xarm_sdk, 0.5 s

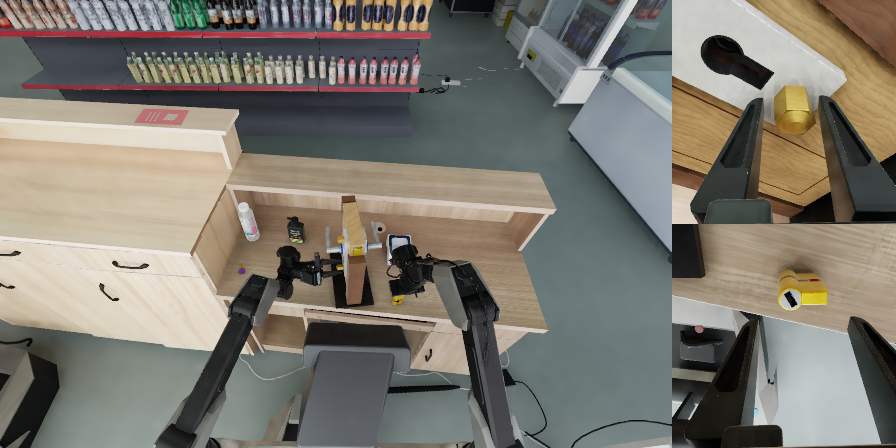R 430 -200 100, 25 4 -97, 16 -99 0, 49. L 506 8 132, 12 -99 -1, -60 -7 -79, 30. Camera -59 5 1013, 65 1 -76, 1 -100 0
right.set_servo_cartesian([430.5, -200.4, 100.3, 179.7, -14.8, 9.4])
right.set_gripper_position(399)
left.set_servo_cartesian([506.2, 7.9, 131.6, -90.6, -37.4, -172.5])
left.set_gripper_position(245)

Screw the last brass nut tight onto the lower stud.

right.set_servo_cartesian([430.4, -200.4, 100.3, 179.8, -14.8, 9.5])
right.set_gripper_position(400)
left.set_servo_cartesian([506.9, 8.3, 132.7, -266.5, -83.7, 3.4])
left.set_gripper_position(249)
